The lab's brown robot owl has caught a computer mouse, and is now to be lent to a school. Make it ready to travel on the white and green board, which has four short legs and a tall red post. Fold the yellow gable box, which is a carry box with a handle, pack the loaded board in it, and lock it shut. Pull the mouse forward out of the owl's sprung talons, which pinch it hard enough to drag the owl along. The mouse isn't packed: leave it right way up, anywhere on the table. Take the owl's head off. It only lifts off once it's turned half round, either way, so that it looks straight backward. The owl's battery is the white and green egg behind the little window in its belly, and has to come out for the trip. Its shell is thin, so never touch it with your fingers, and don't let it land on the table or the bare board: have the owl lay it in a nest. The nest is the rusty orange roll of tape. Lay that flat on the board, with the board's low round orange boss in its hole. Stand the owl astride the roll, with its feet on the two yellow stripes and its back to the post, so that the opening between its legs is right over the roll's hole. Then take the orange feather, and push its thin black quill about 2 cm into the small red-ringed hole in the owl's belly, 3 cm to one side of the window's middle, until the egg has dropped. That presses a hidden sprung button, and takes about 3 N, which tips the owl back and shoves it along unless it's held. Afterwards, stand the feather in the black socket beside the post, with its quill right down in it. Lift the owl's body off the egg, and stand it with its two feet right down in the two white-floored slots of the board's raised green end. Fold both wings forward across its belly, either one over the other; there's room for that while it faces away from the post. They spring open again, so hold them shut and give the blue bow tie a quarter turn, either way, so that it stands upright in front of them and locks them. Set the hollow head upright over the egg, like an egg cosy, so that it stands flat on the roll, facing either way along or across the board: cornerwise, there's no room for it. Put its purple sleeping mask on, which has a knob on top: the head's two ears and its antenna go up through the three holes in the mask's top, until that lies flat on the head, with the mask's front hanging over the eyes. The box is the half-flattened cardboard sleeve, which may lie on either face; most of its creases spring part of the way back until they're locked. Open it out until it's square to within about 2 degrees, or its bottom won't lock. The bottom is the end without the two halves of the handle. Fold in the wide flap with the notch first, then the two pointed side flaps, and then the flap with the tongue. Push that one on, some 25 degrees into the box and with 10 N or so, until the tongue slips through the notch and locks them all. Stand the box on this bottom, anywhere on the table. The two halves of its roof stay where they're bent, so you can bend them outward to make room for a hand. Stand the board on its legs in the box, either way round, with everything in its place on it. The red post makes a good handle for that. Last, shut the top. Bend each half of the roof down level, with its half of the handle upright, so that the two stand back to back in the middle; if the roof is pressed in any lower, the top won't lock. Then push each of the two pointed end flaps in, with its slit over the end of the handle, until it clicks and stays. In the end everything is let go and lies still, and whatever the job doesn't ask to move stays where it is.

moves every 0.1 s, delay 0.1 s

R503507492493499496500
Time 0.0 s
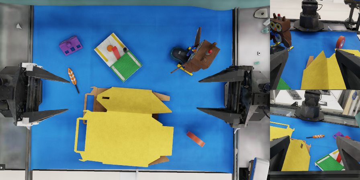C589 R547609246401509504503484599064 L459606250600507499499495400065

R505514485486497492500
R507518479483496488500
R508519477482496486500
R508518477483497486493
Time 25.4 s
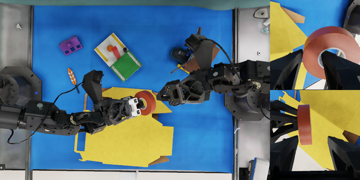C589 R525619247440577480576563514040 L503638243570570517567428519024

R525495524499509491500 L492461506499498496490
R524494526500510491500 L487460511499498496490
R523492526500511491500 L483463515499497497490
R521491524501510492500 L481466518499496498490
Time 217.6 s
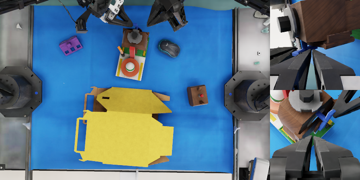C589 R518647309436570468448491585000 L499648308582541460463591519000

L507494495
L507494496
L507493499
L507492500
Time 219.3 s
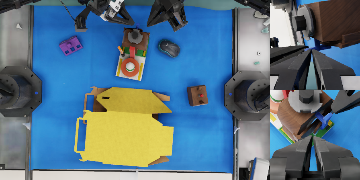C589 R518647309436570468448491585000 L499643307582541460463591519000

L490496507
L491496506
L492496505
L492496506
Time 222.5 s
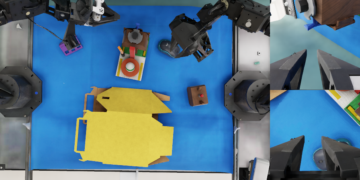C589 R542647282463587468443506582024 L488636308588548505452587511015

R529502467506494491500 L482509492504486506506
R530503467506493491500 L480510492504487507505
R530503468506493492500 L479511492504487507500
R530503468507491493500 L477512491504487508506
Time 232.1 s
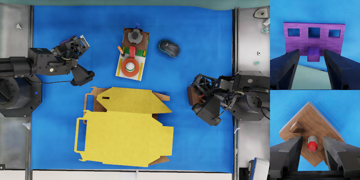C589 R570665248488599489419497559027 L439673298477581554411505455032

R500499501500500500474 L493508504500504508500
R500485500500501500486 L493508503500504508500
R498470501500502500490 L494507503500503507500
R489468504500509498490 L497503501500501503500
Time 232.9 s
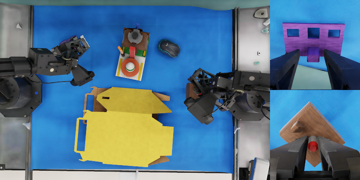C589 R563654250492599490432502573012 L439674298477581554411504455032

R476490509501516497490 L498503501500502503500
R481492507501513498490 L497503501500501503500
R488495504501508498490 L498503501500501503500
R490495504501507499490 L497503501500501503500
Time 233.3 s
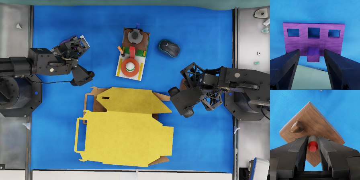C589 R555652252496600493447504585012 L439674298477581554411504455032

R491495503501507499490 L498503501500501503500
R490494503501506500490 L498503501500502503500
R491494502500506500490 L498503501500501503500
R491494502500506500490 L498503501500501503500
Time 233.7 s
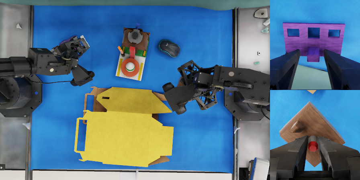C589 R552651253497600494454504589012 L439674298477581554411504455032

R491494503501506500490 L498503501
R492495503501505500490 L498503501500501503500
R494496502501503501490 L498503501500502503500
R497497500 L498502501500502503500
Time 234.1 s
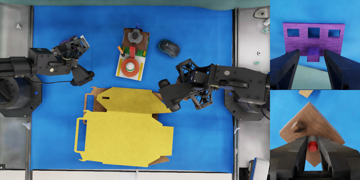C589 R549650254498600494460504592012 L439674298477581554411504455032

R498497500 L498503501500501503500
R499497499 L498503501
R499497500 L498503501500501503500
R499497500 L498502501
R499497500 L498503501500501503500
R498496499 L498503501500501503500
R499497500 L498503501
R499497499 L498503501500501503500
R498496500 L498502502
R499497500 L498503501500501503500
R499497500 L498503501
R489493503501508500490 L498503501500501503500
R478490506502516499490 L498503501500501503500
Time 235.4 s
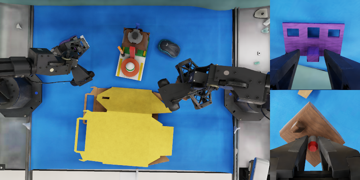C589 R549650254498600495462504593012 L439673298476581554411504455032

R471487508502519499490 L498503501
R470487509503520499490 L499502502
R470486509503520500490
R471486509503520501490
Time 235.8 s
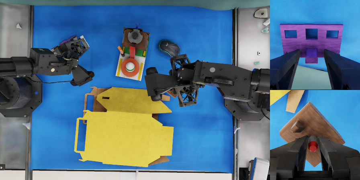C589 R539647257500600498486502599012 L439674298475580554411502455032

R470486508503520501490
R471486508503520501490
R470485508504520502490
R470484508504520503490
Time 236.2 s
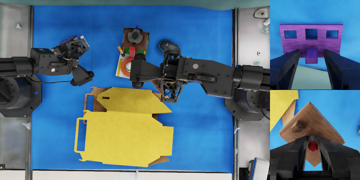C589 R529644260501600501513499599012 L439674298475580554410502456032

R470484508504520503490
R471484507504519503490
R471483507504520504490
R471482507504520505490
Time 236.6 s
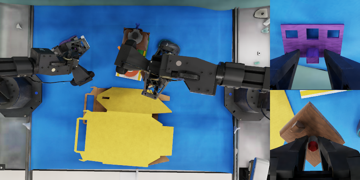C589 R519642263501600505539496592012 L439674298475580554410502456032

R471483506504520505490
R471482506504519505490
R472482506503519506490
R472481506503519507490
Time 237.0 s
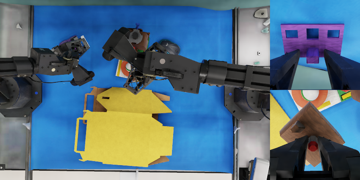C589 R509639266499600508562494578012 L439674298475580554410502456032

R472481507504519507490
R473480508504519507490
R482483505503512505490
R490488508502507505490
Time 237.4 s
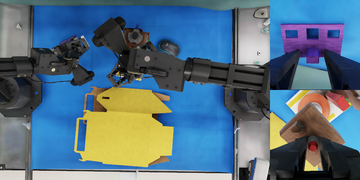C589 R499636269497599511579495561012 L439674298475580554410502456032

R496493512502504504490
R497494515502504504490
R498493515502504503490
R499495512502503503490
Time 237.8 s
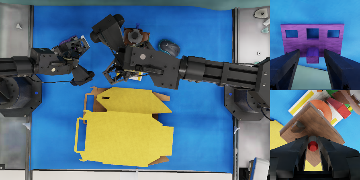C589 R497638271496599512582496557012 L439674298475580554410502456032

R499496507502501503490
R499496504502501503490
R501499503
R503501504
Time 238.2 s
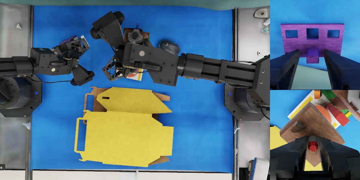C589 R496639273495599513583497556012 L439674298475580554410502456032

R503501504
R502497503
R502494504
R502492503
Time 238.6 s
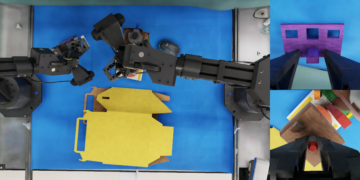C589 R496642273495599513583497555012 L439674298475580554410502456032

R503493504
R502492504
R503492504
R503492503
R503492503
R502492504
R502491503
R502491503
R502491503
R502491503
R502491504
R502491503
R502491504 L500500499500501500468
R502491504 L500500499500500500468
R502491503 L500500500500501500481
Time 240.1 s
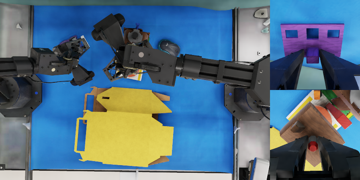C589 R497642273495599513583497555012 L439674298475580554410502456018

R502491504 L500500500500501500486
R502491504 L499500499500500500486
R502491504 L500500499500500500486
R502491503 L500488499
R502491503 L500475500
R502491503 L501465501
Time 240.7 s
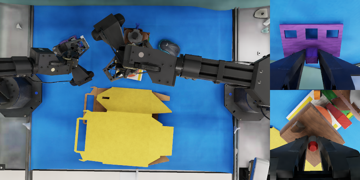C589 R497642273495599513583497555012 L438673298474580554410501456015

R502492503 L504462501
R502491502 L503474500
R502492502 L502486500
R501491502 L503494501
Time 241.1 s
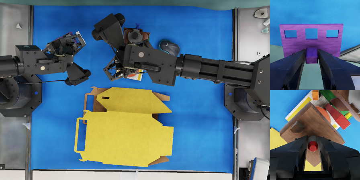C589 R497642274496599513583496555012 L438663298474580554410500456015

R501491502 L504496501
R501491501 L504497501
R500490501 L504496501
R501491502 L503497501
R500490502 L503497501
R501490502 L503497501
R501491502 L503497501
R501490502 L504497501
R501491502 L503497501
R501490501 L503498501
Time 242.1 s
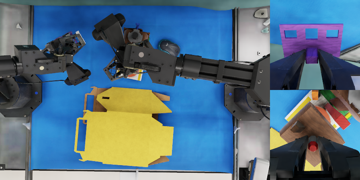C589 R497642274496599513583496555012 L438662298474580554410501456015

R501490502 L502498500
R500490501
R501490502 L501498501
R501490502
R503492501500499503490
R505494500500497504490 L502499500
R506493499500497504490
R504490500500498504490
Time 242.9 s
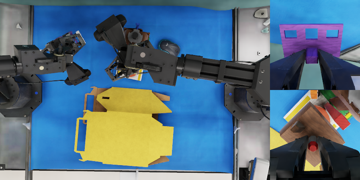C589 R498644273495599513583497556012 L438662298474580554410501456015

R503488501500499503490
R501488501500499503490
R500488501501499503490
R500488501501499503490
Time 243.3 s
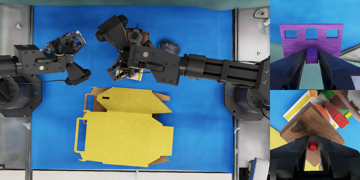C589 R499644273494599512582498557012 L439662298475580554410502456015

R501488501
R501488500
R501488500
R501488500
R501488500
R500488501
R500487501
R500487501
R501488500
R500488500
R500488501
R500488500
R500487500
R500488499
R499490498501499503490
R499489498501499503490
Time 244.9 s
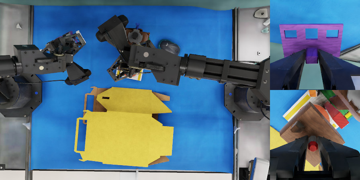C589 R499644273494599512582498557012 L439662298475580554410502456015

R500489499
R500488500
R501489501
R501489501
R501489501
R500488501
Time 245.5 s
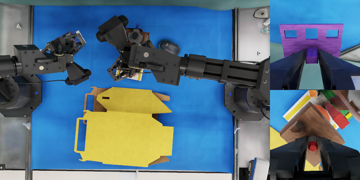C589 R499645273494599512582498557012 L439662298475580554410502456015

R500488501
R500488501
R500488501
R500488501
R500488501
R500488501
R500488501
R500488501
R500488501
R500488501
R500488501
R500488501
R500490501
R500491501
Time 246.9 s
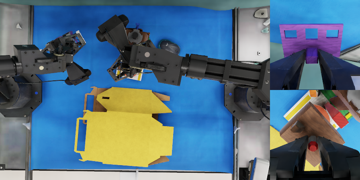C589 R499644273493599513582499558012 L439662298475580554410502456015

R500492501
R500492501
R500492501
R500492501
R500494501
R500497500
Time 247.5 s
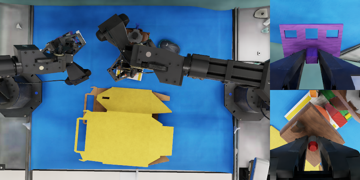C589 R499642273492599513582499558012 L439662298475580554410502456015

hold
R500498500
R500498500
R500498500
R500498500
hold
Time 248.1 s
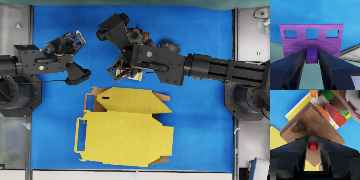C589 R499642273491599513582500558012 L439662298475580554410502456015

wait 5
R500502499
R498504498500500499490
R497506497500500498490
R497509496
R496508496
R496508496
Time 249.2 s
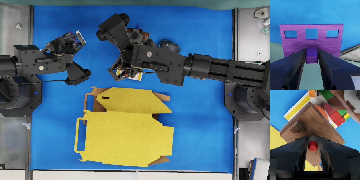C589 R499642274492599513581499558012 L439662298475580554410502456015

R496507497
R496507497
R496507497
R496507497
R496507497
R496507497
R496505497
R498504497
R499501498
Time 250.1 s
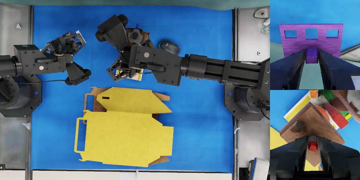C589 R498643273493599513582498558012 L439662298475580554410502456015

hold
R499501498
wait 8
R500505499
R501510498
R501514499
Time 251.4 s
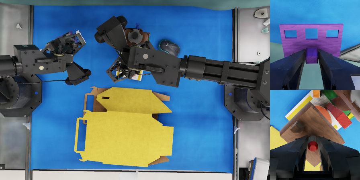C589 R498644273492599513581498558012 L439662298475580554410502456015

R503518499
R503520499
R503520500
R504519500
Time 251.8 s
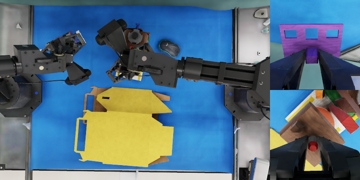C589 R497648273492599513581499558012 L439662298475580554410502456015

R504517500
R503515499
R503511499
R503510499
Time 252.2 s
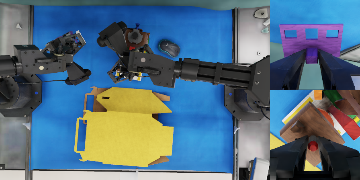C589 R497652273492599514581498558012 L439662298475580554410502456015

R503511499
R503513499
R503512499
R504509499
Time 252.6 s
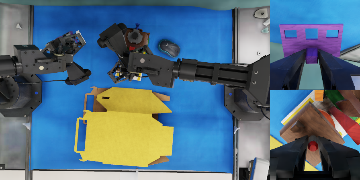C589 R497655273492599514581499558012 L439662298475580554410502456015

R504508499
R504508499
R504508499
R504508499
R504508498
R505508499
R504508499
R504507498
R504507498
R505508498
R504507499
R504507499
R506505499 L501494499501494495490
R508503498 L502489499502487490490
R508503498 L504485498503483487490
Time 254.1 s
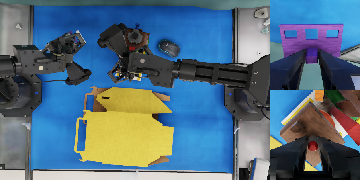C589 R497655273491599514581499558012 L439661298475580554412504453015

R508504498 L506484498503481486490
R507504498498500497516 L508483497502481485490
R507503498498501498516 L509484496502482485490
R506489497499500498513 L511484495502482485490
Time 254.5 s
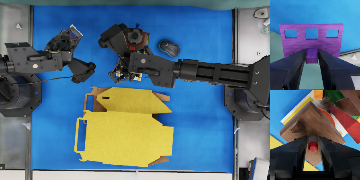C589 R498655272492599513581499558019 L441656298477583551426520436015

R504474497 L513483494502482484490
R503467496501497506500 L516483492501482484490
R499462496502493514500 L518483491501483484490
R500471497503490519508 L521483489501483484490
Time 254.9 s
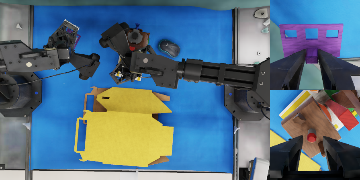C589 R499650271491599513581499559026 L445650296481585549447533422015

R502481499504489520508 L523482488500483484490
R505488500505490520510 L525481486499483484490
R507491501505490520506 L526482486499483484490
R508492501506491520509 L528482485498483484490
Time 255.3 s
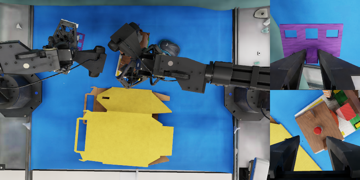C589 R501644270467593515571514569037 L452644293487588545472541413015

R509493503506491520506 L530482485498483484490
R511495504507492520509 L530483484497482485490
R513496505508493520506 L531484483496482486490
R515499504509493519509 L532485483496482487490
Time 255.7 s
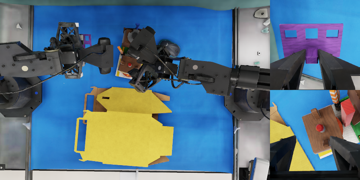C589 R504643269445582516557523579048 L461637288494591541500541409015

R515499504510493519506 L533485482495482487490
R516501504510494519509 L533486482495482487490
R517502504510495519507 L533486483494482488490
R517502504511495518508 L532486483494482488490
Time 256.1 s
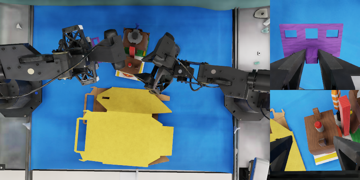C589 R509643268426565519544525586058 L470632283499594535527534410015

R517504504513495517505 L531487483493481489490
R517505504514496517500 L531488483493481490490
R517507503514497517500 L530489483493481490490
R516509504514498516500 L529490484493481491490
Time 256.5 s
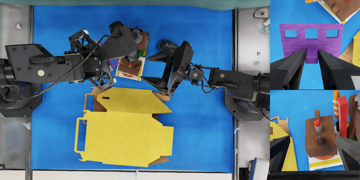C589 R515644268413544521532519593064 L480629278503596528551523417015

R516515504514498514500 L527491485492481492490
R513518504516499513500 L525493486492480493490
R511519505516500513500 L524494487492480494490
R508514505511501508500 L522497488492480495490
